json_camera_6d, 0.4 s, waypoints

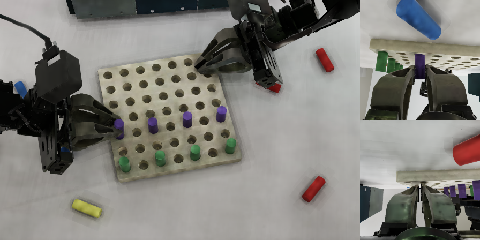R 37 -83 781, -82 38 43, 18 88 -44, 2. L -96 10 724, 80 14 58, -20 -85 49, 12. Camera 702, 0 -42 -91
{"right": {"position": [0.037, -0.083, 0.781], "rotation": [0.542, 0.281, 0.792, 0.180, 0.882, -0.436], "gripper": 0.002}, "left": {"position": [-0.096, 0.010, 0.724], "rotation": [-0.561, 0.506, 0.655, -0.200, -0.851, 0.486], "gripper": 0.012}}

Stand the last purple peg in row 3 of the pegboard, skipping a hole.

{"right": {"position": [0.037, -0.073, 0.791], "rotation": [0.571, 0.267, 0.776, 0.189, 0.877, -0.442], "gripper": 0.001}, "left": {"position": [-0.094, 0.013, 0.729], "rotation": [-0.559, 0.498, 0.662, -0.196, -0.856, 0.478], "gripper": 0.000}}
